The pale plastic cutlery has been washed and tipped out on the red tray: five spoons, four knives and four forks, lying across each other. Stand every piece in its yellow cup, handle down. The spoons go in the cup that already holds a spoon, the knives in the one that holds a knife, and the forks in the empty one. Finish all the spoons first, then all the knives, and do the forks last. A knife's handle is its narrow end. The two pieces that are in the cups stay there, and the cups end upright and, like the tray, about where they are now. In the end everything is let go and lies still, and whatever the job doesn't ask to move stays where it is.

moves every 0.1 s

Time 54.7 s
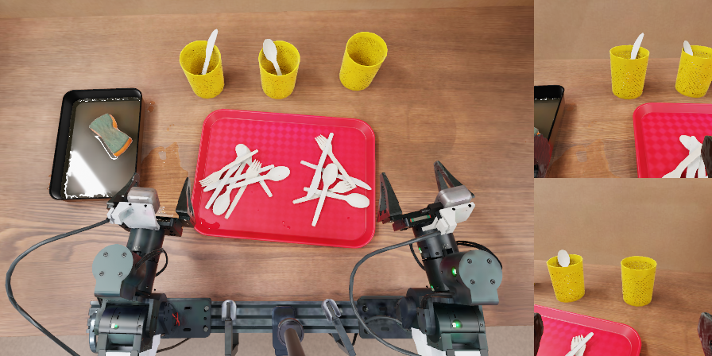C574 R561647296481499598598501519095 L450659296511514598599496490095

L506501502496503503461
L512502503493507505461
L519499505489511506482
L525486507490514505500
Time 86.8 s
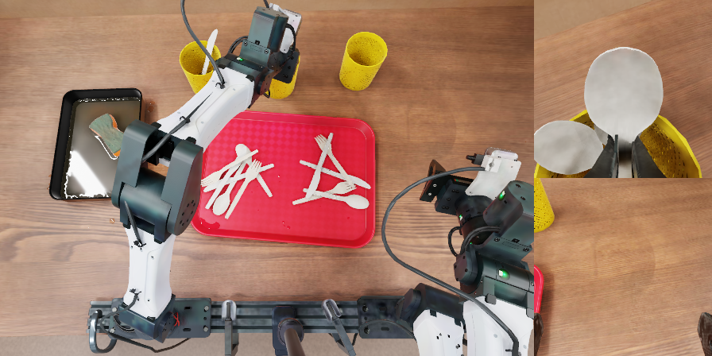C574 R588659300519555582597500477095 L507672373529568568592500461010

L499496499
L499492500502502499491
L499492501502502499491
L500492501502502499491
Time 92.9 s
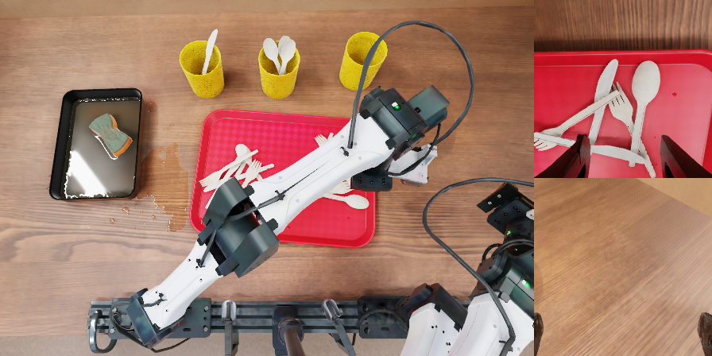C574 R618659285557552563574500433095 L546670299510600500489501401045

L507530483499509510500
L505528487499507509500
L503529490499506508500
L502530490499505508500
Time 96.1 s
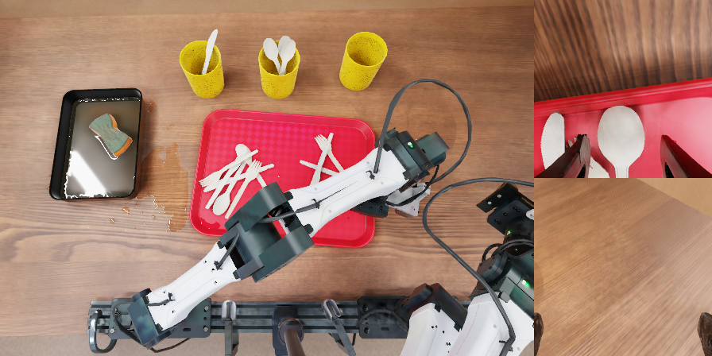C574 R618659285557552564574500433095 L549693293497600499477498403045

L498510502
L499507502
L500503503
L500502503
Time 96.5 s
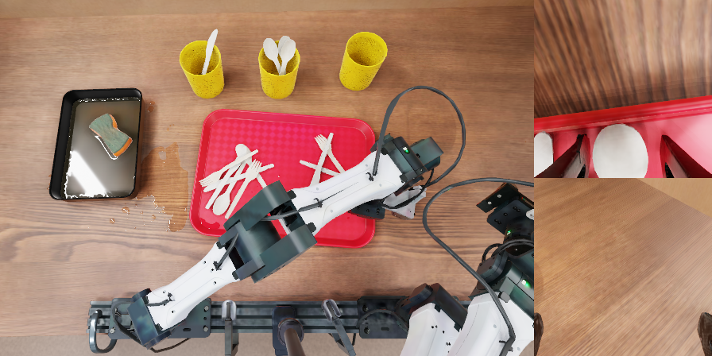C574 R618659285557552564574500433095 L549696293498600499477499403045

L499503502
L498503502
L498503501
L498503501
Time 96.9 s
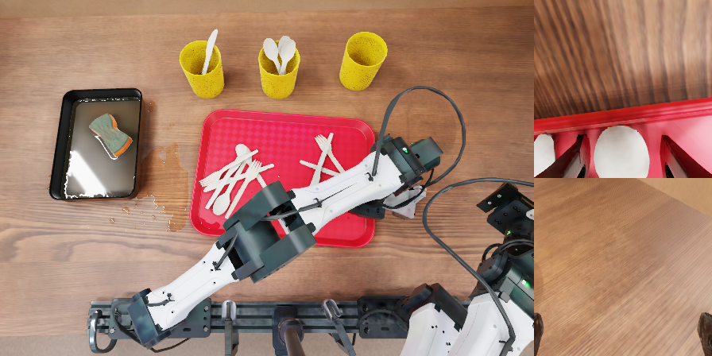C574 R618659285557552564574500433095 L549696293499600500477499403045

L498503502
L498503501
L498503501
L498503501
L498503501
L498503501
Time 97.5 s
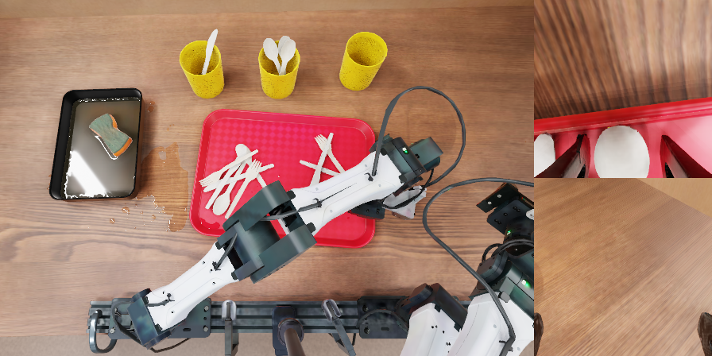C574 R618659285557552564574500433095 L549696293499600500477499403045

L498503501499499501460
L498503501499499501460
L498502499499500501471
L499502498499500501471
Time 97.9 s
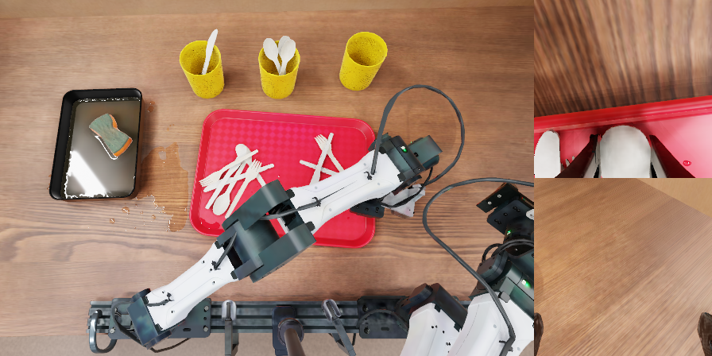C574 R618659285557552564574500433095 L549696294499600500477500403030

L499502498499500501471
L503498501
L507493503
L510488502
L512483501501500497490
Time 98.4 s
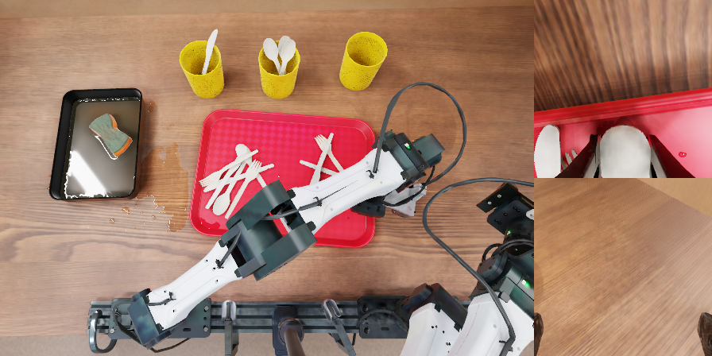C574 R618659285557552564574500433095 L548695294496600499477498403030

L505484490501500497490
L500487481501500497490
L497488481
L501476481502499496490
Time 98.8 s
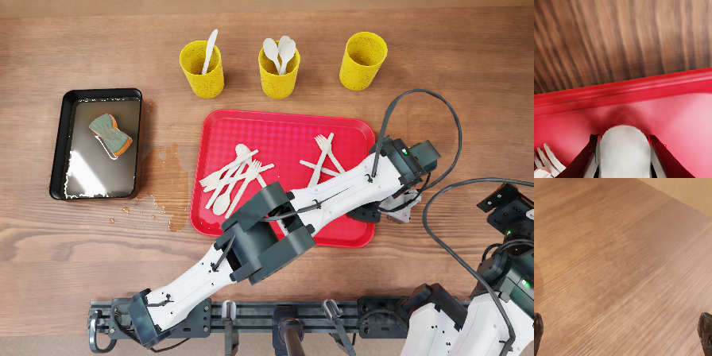C574 R618659285557552564574500433095 L545695290494600497477496403030

L502475482502499495490
L502474483503498495490
L504475486503498495490
L502471486503498495490
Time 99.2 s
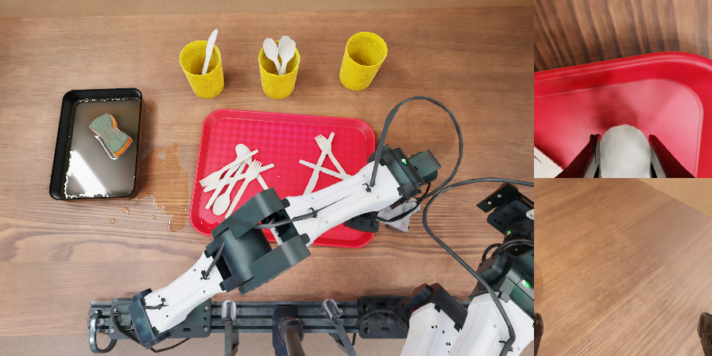C574 R618659285557552564574500433095 L543693285493600497477496403030

L500468486502499495490
L502471490502499495490
L505476493503499495490
L506483495502499495490
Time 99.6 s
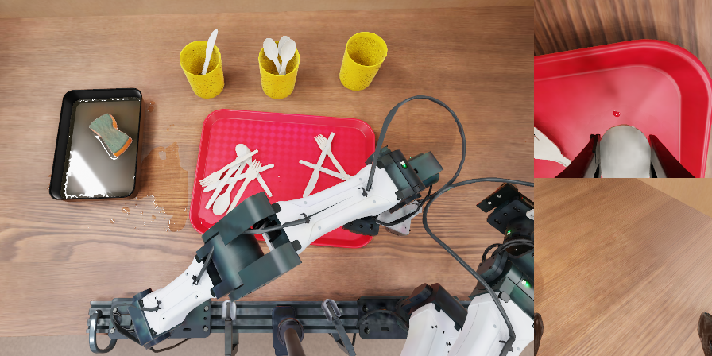C574 R618659285557552564574500433095 L542689284495600498477497403030

L505486494502499496490
L506485496502499496490
L507483496502499496490
L507484498502499496490
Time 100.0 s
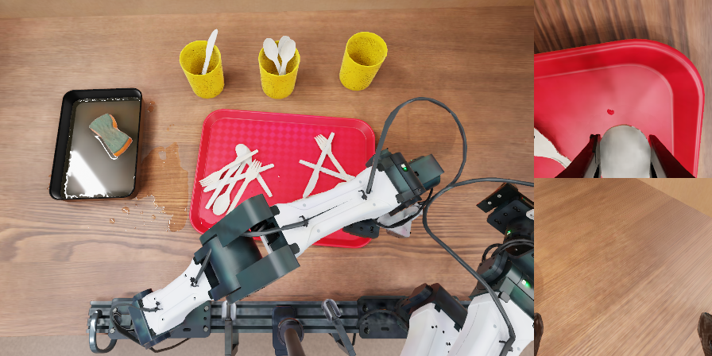C574 R618659285557552564574500433095 L542687282496600499477498403030

L505489499501499497490
L503495501
L502498501
L502499501
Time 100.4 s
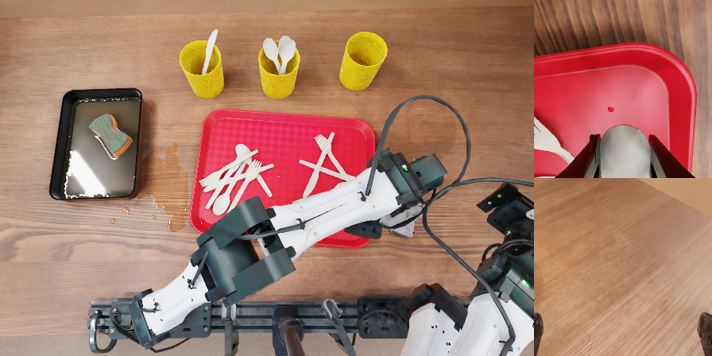C574 R618659285557552564574500433095 L543685282497600499478499402030

L502499501
L502499501
L502499501
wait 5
L497497506499497498490
L495493511497493495490
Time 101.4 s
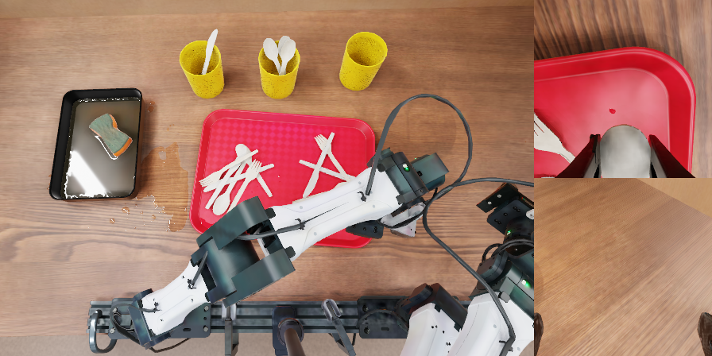C574 R618659285557552564574500433095 L544685282499600499478498402030

L492485519495488491490
L487478527494483487490
L483476530493480485490
L481478527492480485490
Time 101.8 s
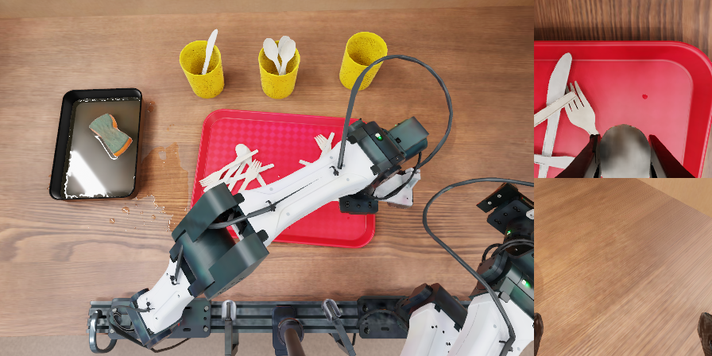C574 R618659285557552564574500433095 L541677292515599496495497400030

L481481525491481485490
L482482524491481485490
L482481524493481484490
L482480524493481484490
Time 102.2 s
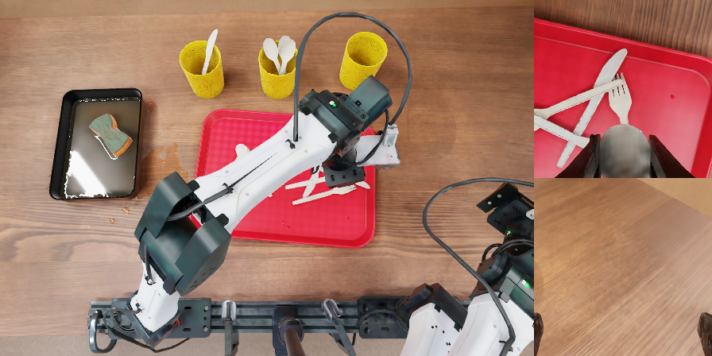C574 R618659285557552564574500433095 L537669303534594498514492401030

L482479524494481483490
L482480525495481483490
L482481524496481483490
L481482524497481483490
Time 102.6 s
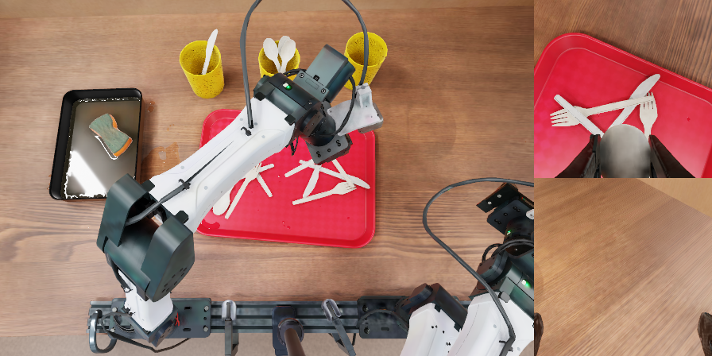C574 R618659285557552564574500433095 L533660314553584508532489406030

L481482525498481484490
L480482526498481484490
L480483526499482484490
L479484526500482484490
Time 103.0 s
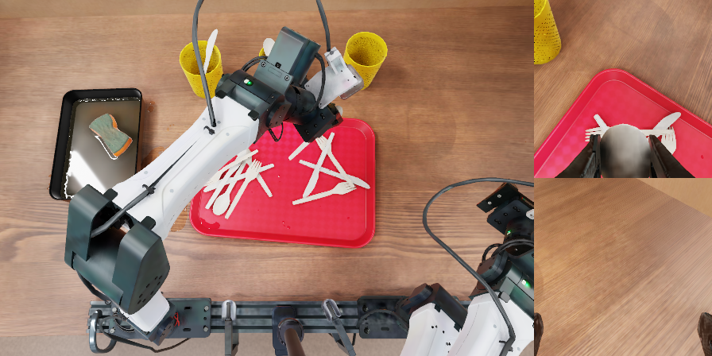C574 R618659285557552564574500433095 L529650325567571524547486413030

L478485526501482485490
L479485527502482486490
L478486528503482487490
L477487529504482488490
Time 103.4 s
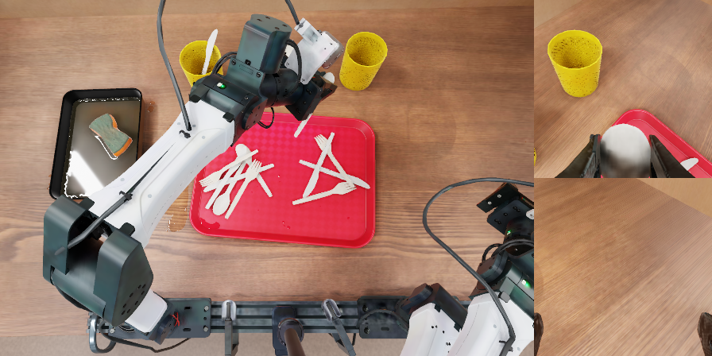C574 R618659285557552564574500433095 L525640336573554542558484420030

L476489530506481490490
L475490532507480491490
L474493533508479492490
L472495535509479493490
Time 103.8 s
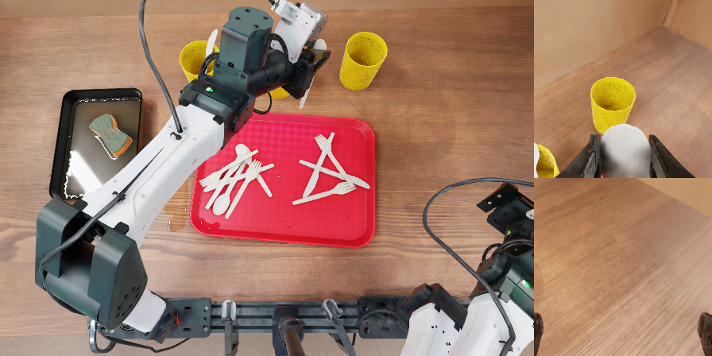C574 R618659285557552564574500433095 L521631347571536561568486428030

L470500536510478494490
L470505538510478495490
L470515540510478497490
L470525543509477499490
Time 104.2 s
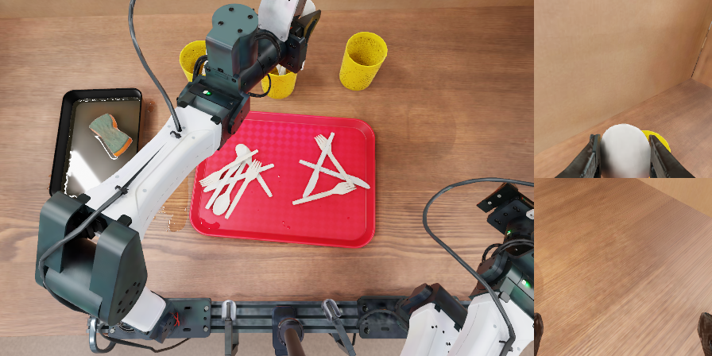C574 R618659285557552564574500433095 L516620357561511578579492439030

L471539544506478502490
L471544544505478503490
L472546539503482504490
L473545535501485505490
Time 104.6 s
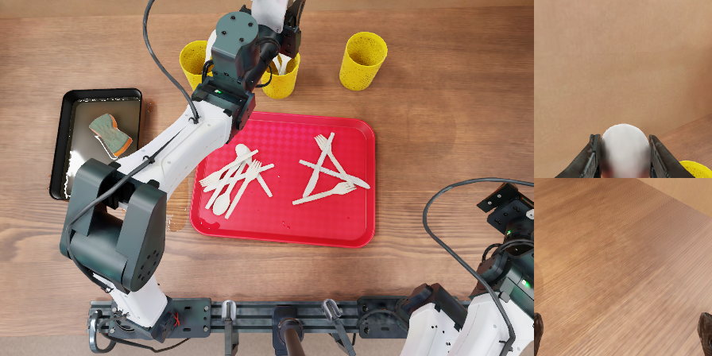C574 R618659285557552564574500433095 L510625369548501588588495452030

L477546526499490506490
L482545519499493505490
L487547511498495505490
L489554506496496505490
